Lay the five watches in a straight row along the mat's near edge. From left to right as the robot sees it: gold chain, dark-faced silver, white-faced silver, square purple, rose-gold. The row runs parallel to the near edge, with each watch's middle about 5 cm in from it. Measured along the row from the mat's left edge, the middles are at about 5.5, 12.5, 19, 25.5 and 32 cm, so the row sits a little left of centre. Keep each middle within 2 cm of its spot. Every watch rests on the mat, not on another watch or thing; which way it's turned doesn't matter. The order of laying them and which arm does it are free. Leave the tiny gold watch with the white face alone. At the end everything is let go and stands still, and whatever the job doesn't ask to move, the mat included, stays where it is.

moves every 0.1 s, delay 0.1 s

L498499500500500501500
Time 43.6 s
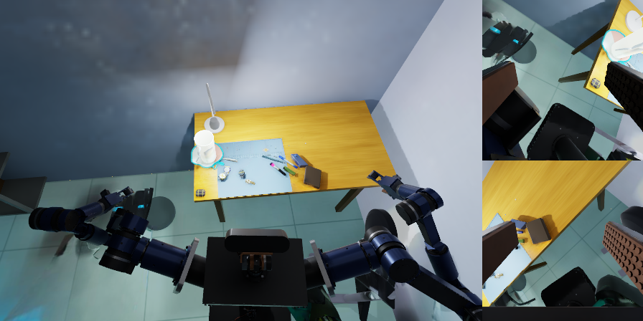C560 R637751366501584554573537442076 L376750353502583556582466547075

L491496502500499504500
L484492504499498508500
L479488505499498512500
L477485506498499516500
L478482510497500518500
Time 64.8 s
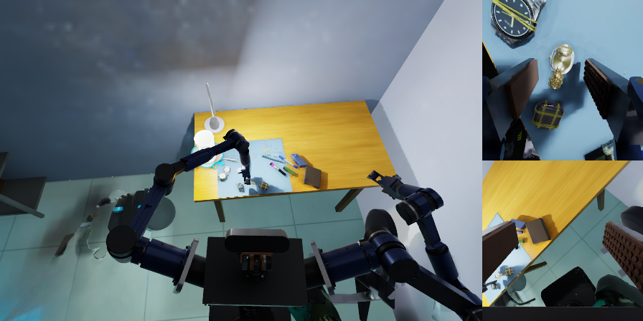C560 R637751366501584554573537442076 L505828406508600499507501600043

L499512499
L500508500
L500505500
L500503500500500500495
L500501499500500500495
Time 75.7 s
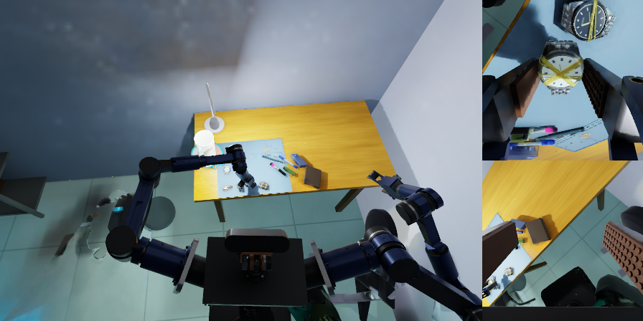C560 R637751366501584554573537442076 L508822397512597523425494565039

L503501498
hold
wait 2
L501505500
L501510500
L500512499
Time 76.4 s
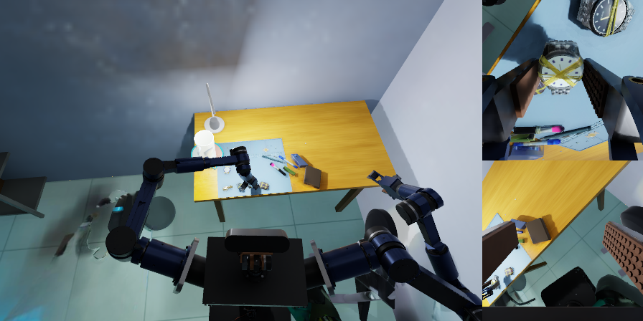C560 R637751366501584554573537442076 L509824398512596524425493565039

L500512499
L500512500
L500512499
L500509499
L500506500
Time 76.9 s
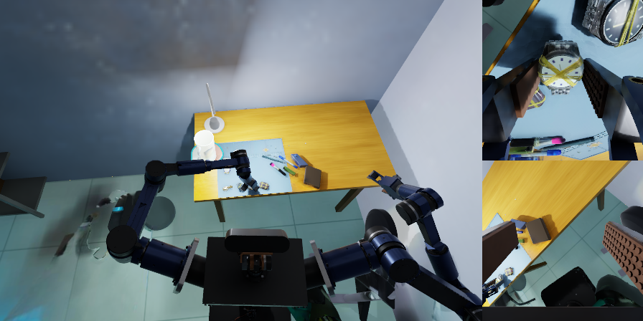C560 R637751366501584554573537442076 L509829398512596524424493565039

L500502500500500500514
L500500500500500500510
L500500500500500500507
hold
hold
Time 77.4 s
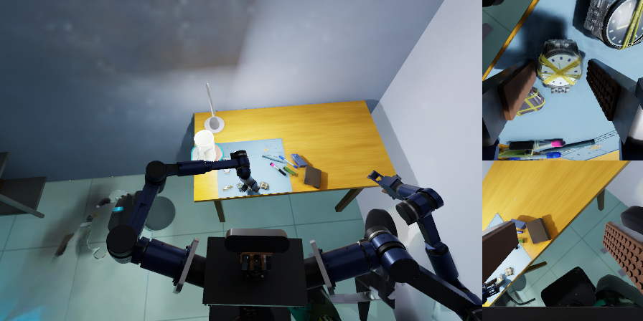C560 R637751366501584554573537442076 L509829398512596523424494565048

hold
L500493500
L500486500
L498477502500498500500
L496470504501495499500
L487472512503489498507
L476476520504484497507
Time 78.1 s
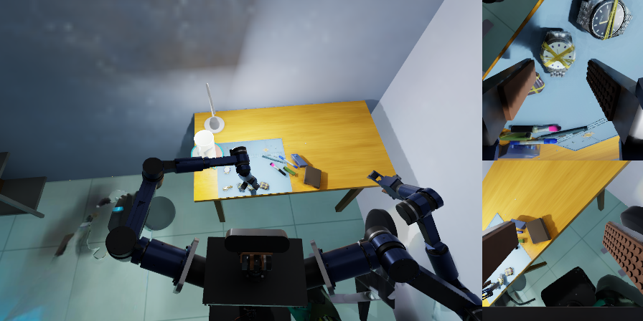C560 R637751366501584554573537442076 L507818399511596526419494558049

L484486514503490498506
L495496505
hold
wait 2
L493502507500497499500
L474507526502488497500
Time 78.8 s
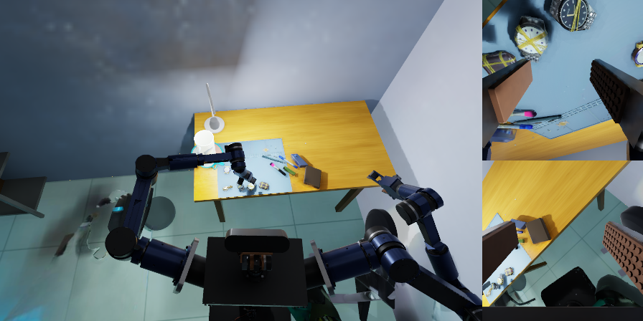C560 R637751366501584554573537442076 L500815406510595531412495546054

L452513544505480495500
L437516550506476495500
L437515543505478495500
L456511527504486497500
L481505510502494499500
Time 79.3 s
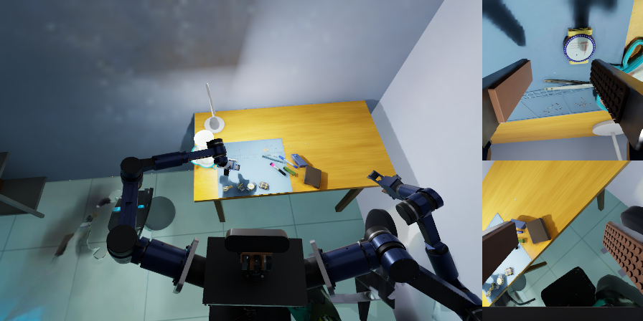C560 R637751366501584554573537442076 L475822427505591541401499514054

L497501501
hold
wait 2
L500506500
L501510501
L502511502
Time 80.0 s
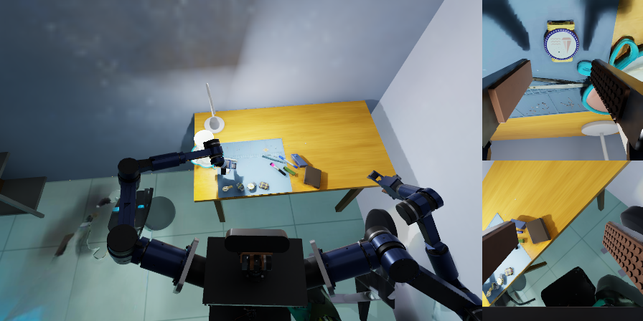C560 R637751366501584554573537442076 L475824427506591542401500513054

L501512501
L500513500
L500513500
L500509500
L500505500
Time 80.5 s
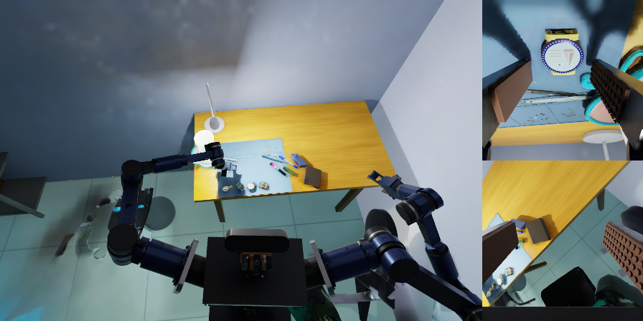C560 R637751366501584554573537442076 L475829427506591542401500513054

L500502500500500500495
L500500500500500500495
L500500500500500500489
L500500500500500500489
L500500500500500500489
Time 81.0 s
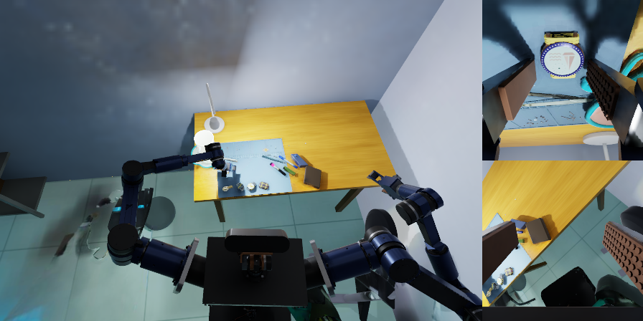C560 R637751366501584554573537442076 L475830427506591542401500513040

L500500500500500500489
L500500500500500500489
L500500500500500500489
L500500500500500500495
L500500500500500500495
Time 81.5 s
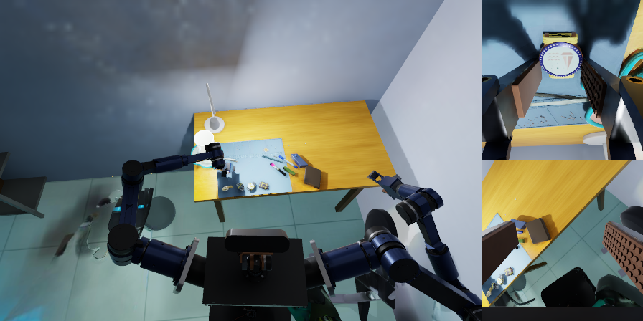C560 R637751366501584554573537442076 L475830427506591542401500513037

L500493500500500500495
L500486500500500500505
L503477499499503500500
L505470499499505500500
L517471496500511500500
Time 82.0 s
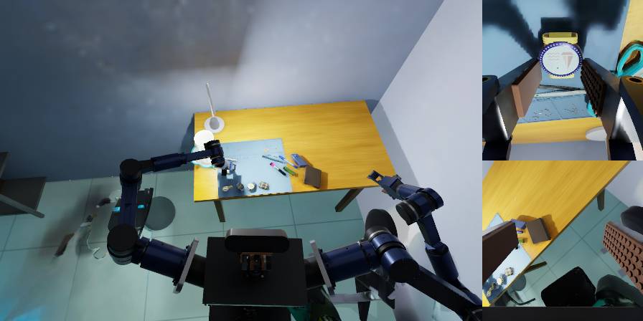C560 R637751366501584554573537442076 L477821426508591540402500520037

L529476491500517500500
L519487494500510500500
L505496499
hold
hold
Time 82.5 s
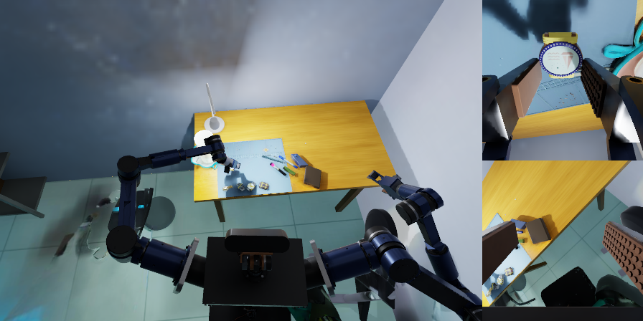C560 R637751366501584554573537442076 L484815424513591539405500532037

hold
L507501499499501500500
L525504497499505500500
L549508493500509500500
L570510487500513500500
L583512478500516499500
L586512470500516499500
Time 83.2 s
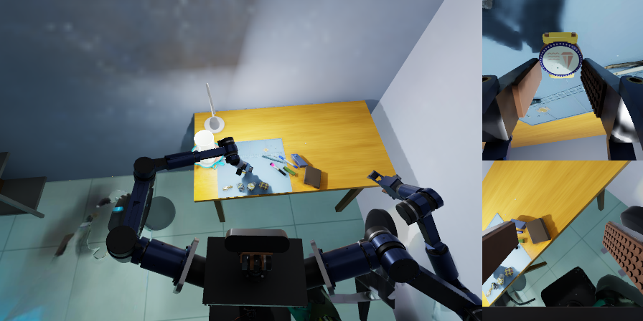C560 R637751366501584554573537442076 L510820419520591535412500548037

L582511464500515500500
L573509463501514500500
L556507467501511500500
L534505478500506500500
L513502491
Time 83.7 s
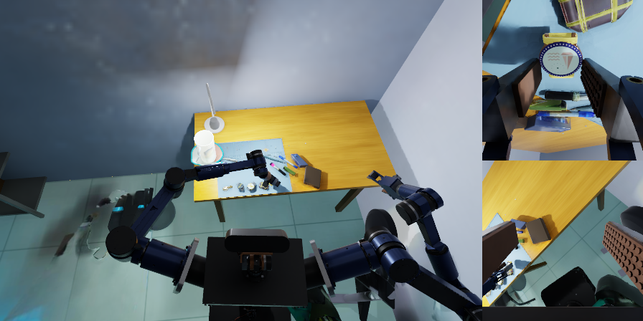C560 R637751366501584554573537442076 L543824402527591531425500566037

L503501497
hold
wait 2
L500505501
L500511501
L500512500
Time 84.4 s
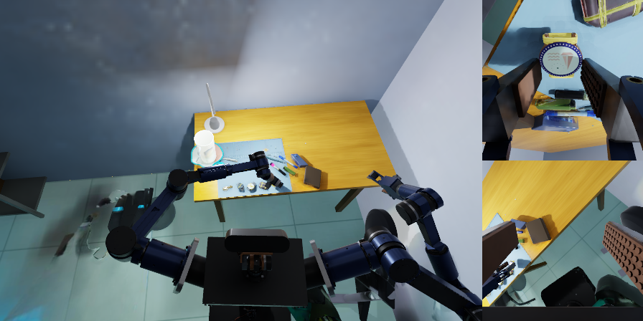C560 R637751366501584554573537442076 L543826403527591531425500566037

L500513498
L500509500
L500506499
L500503499500500500514
L500501500500500500510
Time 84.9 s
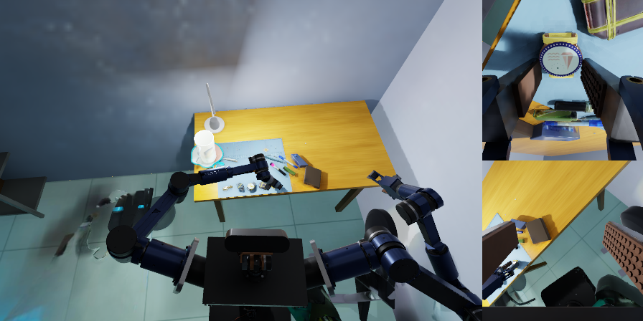C560 R637751366501584554573537442076 L543830403527591531425500566043

L500500500500500500507
hold
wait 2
L500493500
L500486500
L499474499
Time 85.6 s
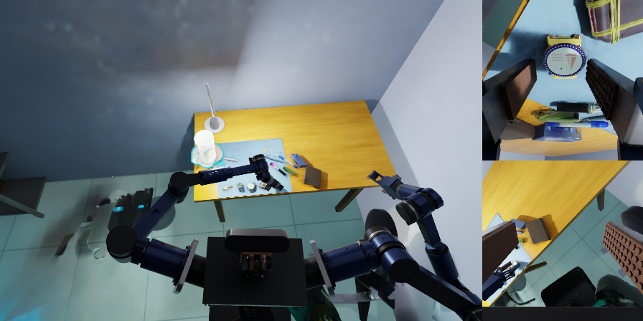C560 R637751366501584554573537442076 L543828402528591531425500566047

L497464499
L489459493501501500528
L482457488501501499528
L480465488500500500520
L481474488500500500505
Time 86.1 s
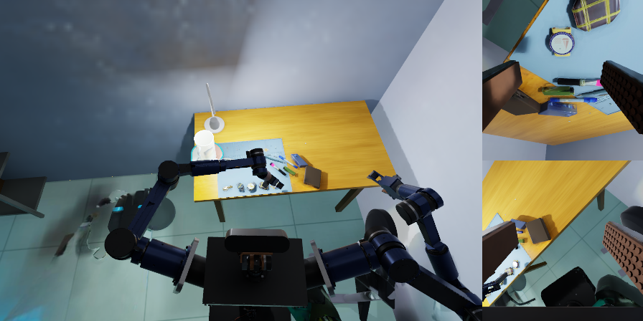C560 R637751366501584554573537442076 L537808397528591531426500567073

L489487493
L496496500
hold
hold
hold
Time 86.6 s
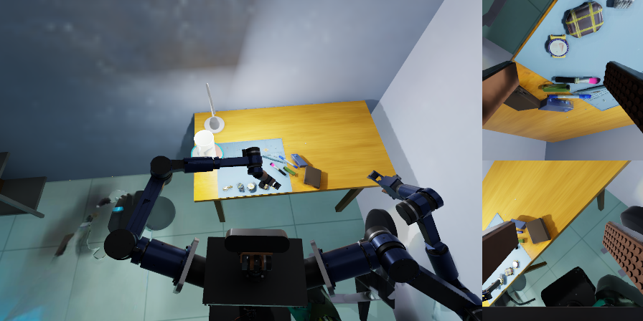C560 R637751366501584554573537442076 L534805395528591531426500567073

hold
hold
hold
hold
hold
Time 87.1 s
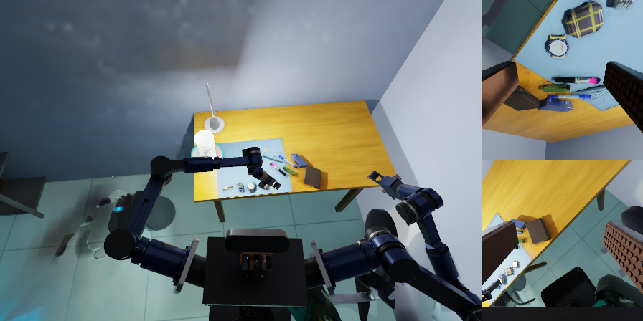C560 R637751366501584554573537442076 L534805395528591531426500567073

hold
hold
hold
hold
hold
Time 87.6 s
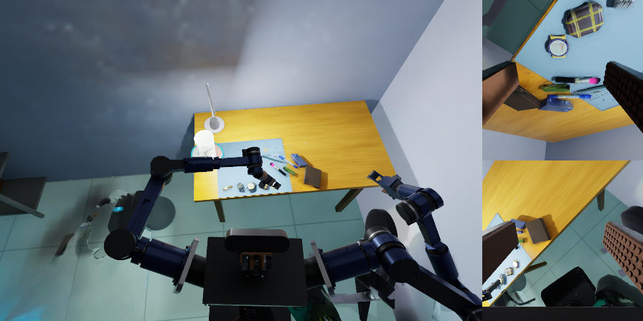C560 R637751366501584554573537442076 L534805395528591531426500567073

done
